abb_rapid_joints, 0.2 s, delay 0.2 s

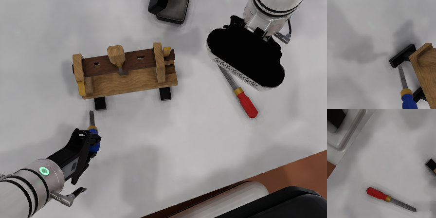R joints 75 65 -142 -91 -83 -82 121, 320 -169 220, 0 -1 -100, 87 50 0, 34. L joints -17 -123 76 124 -43 -115 -67, 282 123 179, 24 -44 -87, 63 -61 48, 20. Camera 163 46 923, 17 -7 -98, -41 -91 0
T_ROB_R: MoveAbsJ [74.7,64.9,-141.6,-91.4,-83.1,-81.6,120.7], vmax, fine, tool0;
T_ROB_R: g_MoveTo 34.3;
T_ROB_L: MoveAbsJ [-17.0,-122.9,75.6,123.7,-42.7,-115.1,-67.3], vmax, fine, tool0;
T_ROB_L: g_MoveTo 20.0;

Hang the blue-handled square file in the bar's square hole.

T_ROB_R: g_MoveTo 34.4;
T_ROB_L: MoveAbsJ [-49.2,-109.5,62.9,94.3,-55.3,-126.9,-100.0], vmax, fine, tool0;
T_ROB_L: g_MoveTo 0.0;
